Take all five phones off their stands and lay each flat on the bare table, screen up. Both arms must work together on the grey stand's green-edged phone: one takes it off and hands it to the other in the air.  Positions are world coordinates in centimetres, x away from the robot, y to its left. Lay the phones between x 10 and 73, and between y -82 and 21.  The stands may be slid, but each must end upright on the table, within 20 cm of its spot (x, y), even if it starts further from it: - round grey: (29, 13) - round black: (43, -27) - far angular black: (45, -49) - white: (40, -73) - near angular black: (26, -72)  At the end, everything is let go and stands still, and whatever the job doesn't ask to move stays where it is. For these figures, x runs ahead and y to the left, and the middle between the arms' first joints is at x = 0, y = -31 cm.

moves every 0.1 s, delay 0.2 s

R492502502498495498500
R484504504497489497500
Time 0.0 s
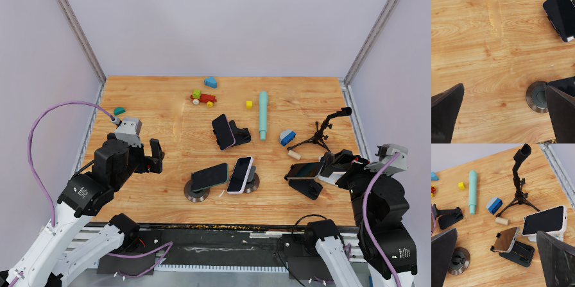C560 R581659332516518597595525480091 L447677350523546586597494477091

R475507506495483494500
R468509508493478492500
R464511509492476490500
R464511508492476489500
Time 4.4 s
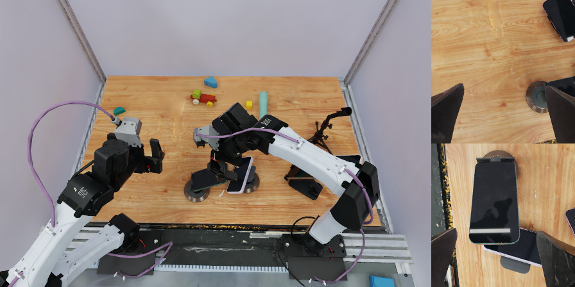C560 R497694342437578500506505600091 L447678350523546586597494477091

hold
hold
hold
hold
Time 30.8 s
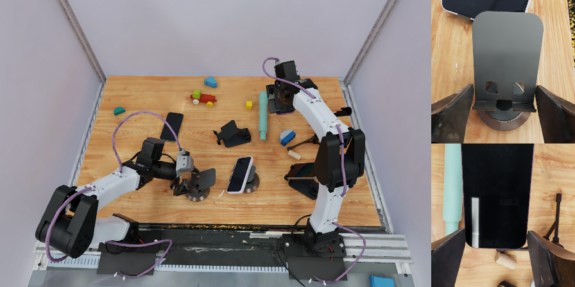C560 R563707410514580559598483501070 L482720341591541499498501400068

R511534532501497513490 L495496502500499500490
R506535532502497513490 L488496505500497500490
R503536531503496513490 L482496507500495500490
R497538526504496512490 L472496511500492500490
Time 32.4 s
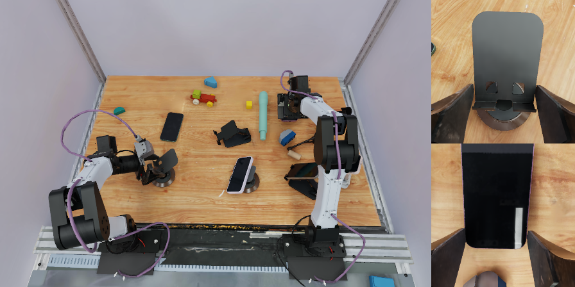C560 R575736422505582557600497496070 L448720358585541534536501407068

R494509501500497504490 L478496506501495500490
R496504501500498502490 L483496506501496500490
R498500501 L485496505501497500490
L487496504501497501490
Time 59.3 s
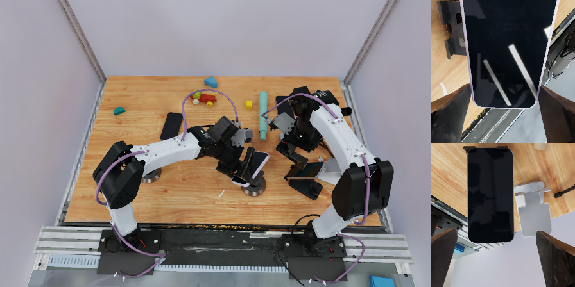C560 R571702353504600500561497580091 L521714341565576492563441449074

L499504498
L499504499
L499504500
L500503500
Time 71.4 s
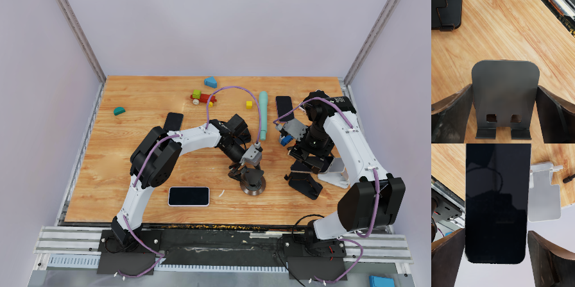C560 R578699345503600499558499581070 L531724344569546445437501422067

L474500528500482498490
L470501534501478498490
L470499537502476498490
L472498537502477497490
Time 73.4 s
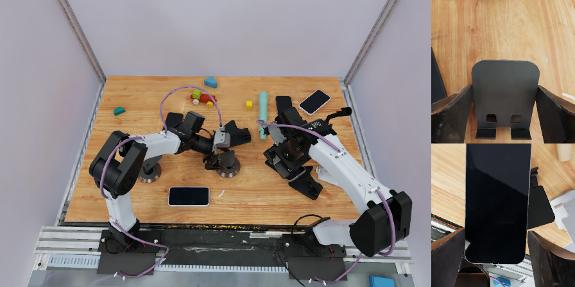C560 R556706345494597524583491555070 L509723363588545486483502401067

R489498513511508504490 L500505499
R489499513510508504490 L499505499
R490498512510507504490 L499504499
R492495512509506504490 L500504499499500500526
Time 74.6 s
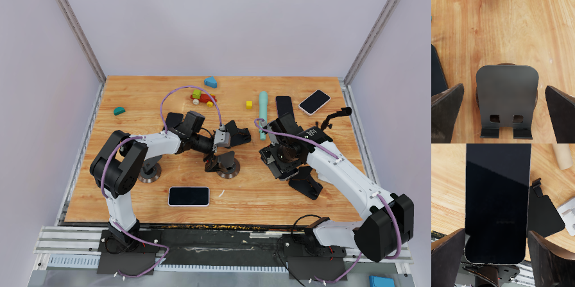C560 R552707347494593535589489545070 L510723364589544487484503401091

R499499502 L498502497
L499502498
hold
hold
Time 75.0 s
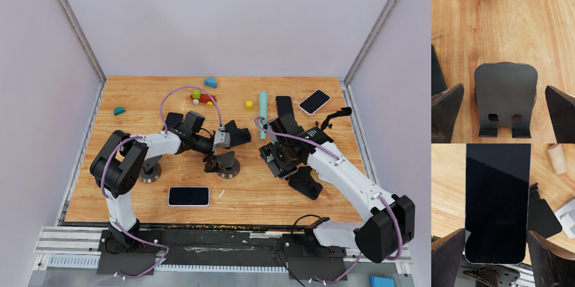C560 R551707348493592538589488544070 L509724363588545486484502401091

hold
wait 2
R493505500503504502490 L492493501
R486511501507508504490 L484488503
R478518501511514507490 L475480505
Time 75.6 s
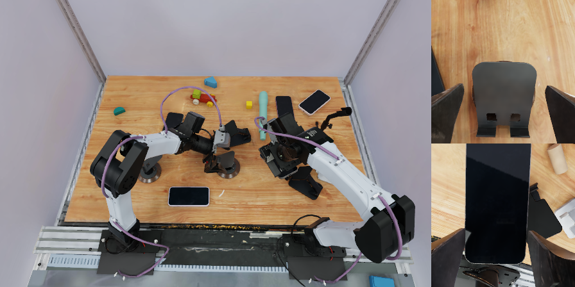C560 R551707348493592538589488544070 L509724363588545486484501401091

R475523500514518510490 L470470506503501499500
R473523504517522512490 L471459505506503498500
R472522508520524513490 L473451504508504497500
R474525511522525514490 L483448502507504497500
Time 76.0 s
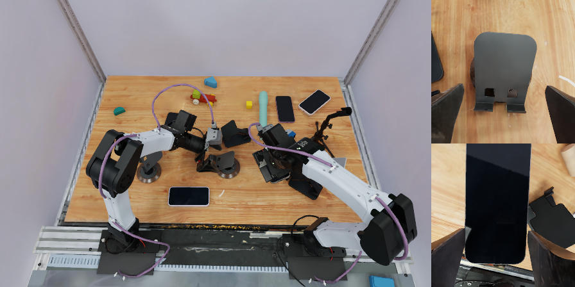C560 R545713347494589545593489536070 L500724364587547486487494401091

R477528513522526515490 L492450498506504497500
R486529514520523514490 L503458496505504498500
R492526516518520512490 L509465495504504498500
R496522517515516509490 L511472496504503498500
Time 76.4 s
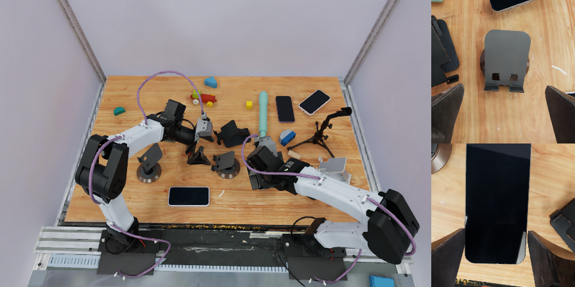C560 R538724345495581558598493518070 L495713366588546487486497401091

R497518515512511506490 L509477498504502498500
R498514512509508505490 L508480498505502498500
R499511510507505503490 L506481500505502498500
R500510508506504502490 L506480500505502498500
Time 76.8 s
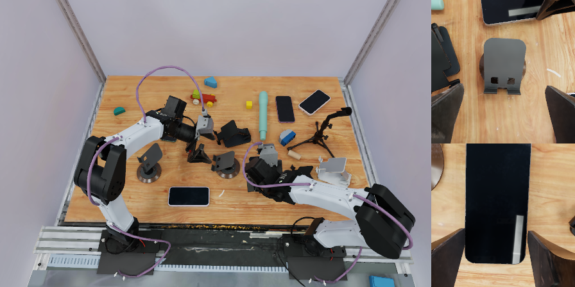C560 R537732348498574567600499505070 L496709366588546485485497401091

R501508506505503501490 L506480501506501498500
R502509504504503500490 L506481501506501498500
R503509503503503500490 L505483501505501498500
R504510503503502499490 L503488502504501499500
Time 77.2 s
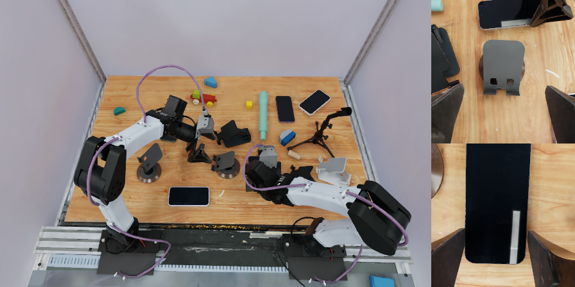C560 R536735349497572569600501502070 L496708365588546485485497401091

R505509502503502499490 L501496502
R505506502503502499490 L499502500
R504504503503502499490 L499505499
R504502503502502498490 L499504499
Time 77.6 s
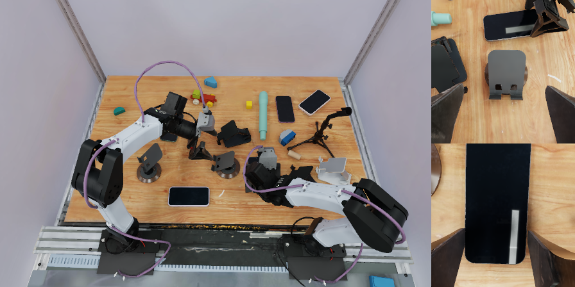C560 R536737349497572569600502502070 L497703366588545486484502401091

R505503502502502498490 L500504500
R506502502502502498490 L500504500
R505502502502502498490 L500504500
R505502501 L499503500
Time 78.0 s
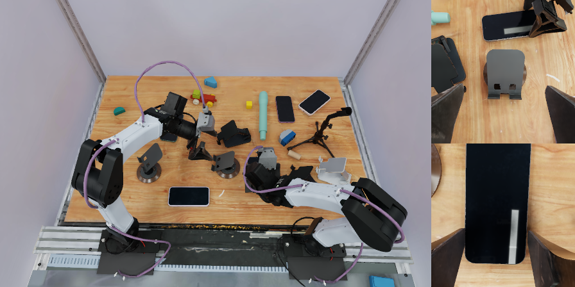C560 R536737349497572570600502502070 L497703365588545486484501401091

R504502501 L499503501
R503501500501501499522 L499503501
R501500500500500500522 L499503500
R500500500500500500520 L499503501
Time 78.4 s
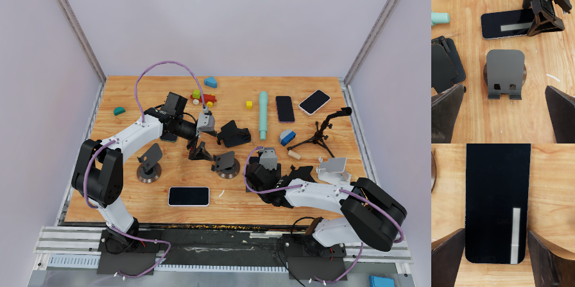C560 R537738350499570571600501500071 L497703365588545486484502401091

R500502497 L500503500
R501503496 L499503500
R501503496 L500503500
R501503496 L500503500
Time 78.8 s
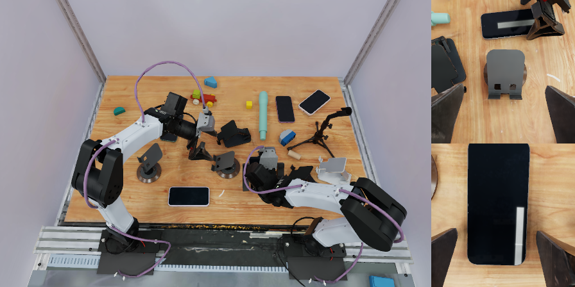C560 R537737351500569572600501499091 L497704365588545486483502401091

R501503497 L499503500
R501503497 L500503500
R501503497 L500502500
R501503497
R501502497
R500502498
R500501498
hold
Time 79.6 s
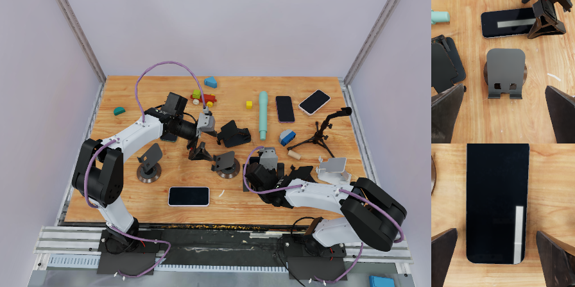C560 R537737350500570572600501500091 L497704366588545486484502401091

hold
hold
hold
R499490501
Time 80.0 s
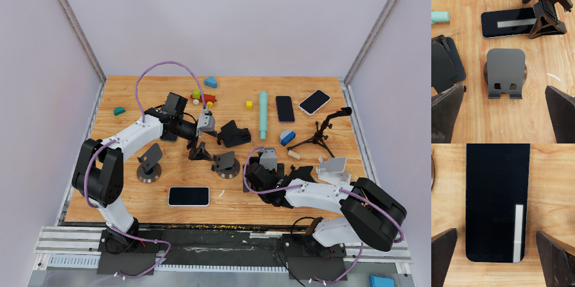C560 R537738350500570571600501500091 L497704366588545486484502401091

R499480501
R498466500
R495453501
R494450498
R497454494
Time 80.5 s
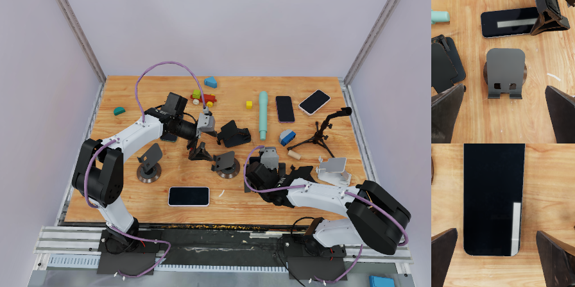C560 R538734349500571570600500500091 L497704365588545486484501401091

R503466498
R508474504499502497500
R509483507500502498500
R506488507
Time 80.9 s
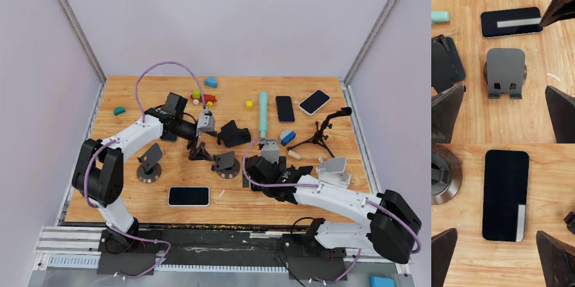C560 R535721348497570571600502502091 L497704365588545486484501401091

R504490506
R501489506
R500489506
R500489507
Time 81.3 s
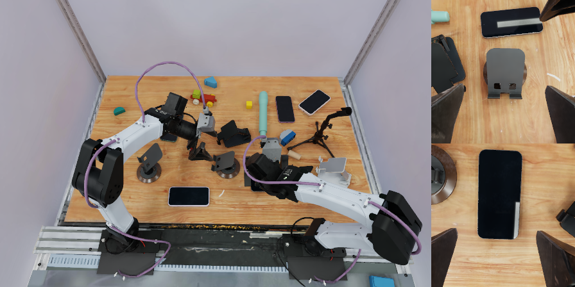C560 R537720348499572570600501501091 L497704365588545486484501401091

R499490506
R499493504
R499496502
hold
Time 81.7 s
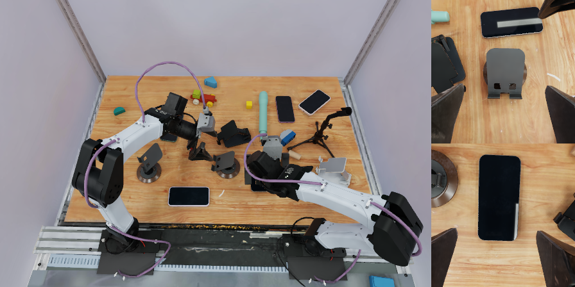C560 R537718349499571571600501501091 L497704365588545486484501401091

hold
hold
hold
hold
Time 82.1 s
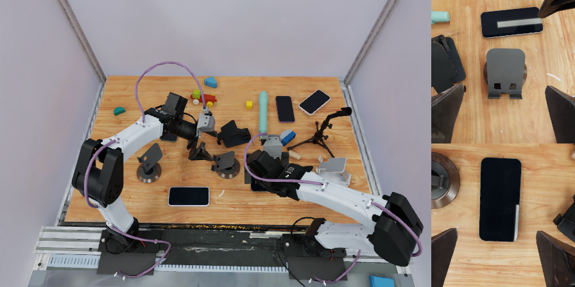C560 R537717350498570571600501501091 L497704365588545486484502401091

hold
hold
hold
hold
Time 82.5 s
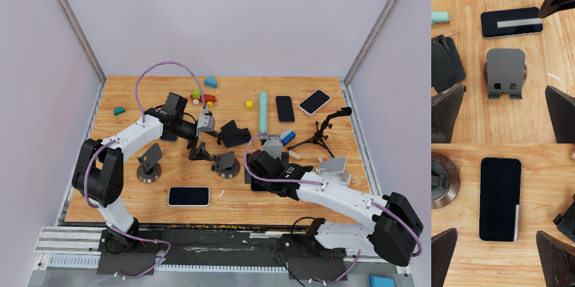C560 R537717350499570571600501501091 L497704365588545486484501401091

hold
hold
hold
hold
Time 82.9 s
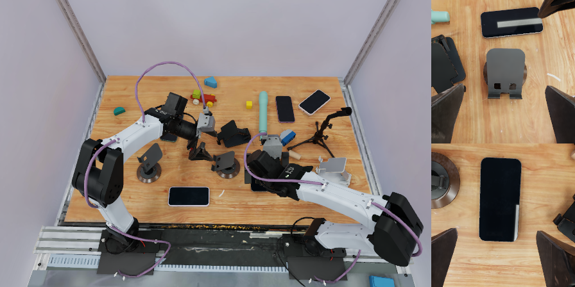C560 R537717350499570571600501501091 L497704365588545486484501401091

hold
hold
hold
hold
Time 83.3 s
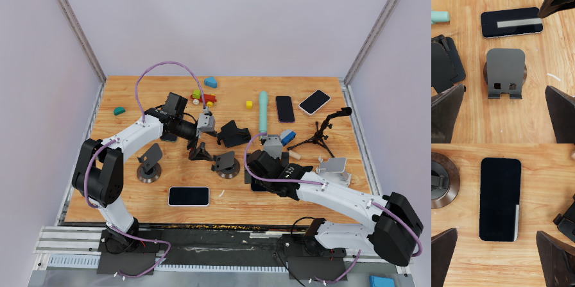C560 R537717350499570571600501501091 L497704365588545486484501401091

done
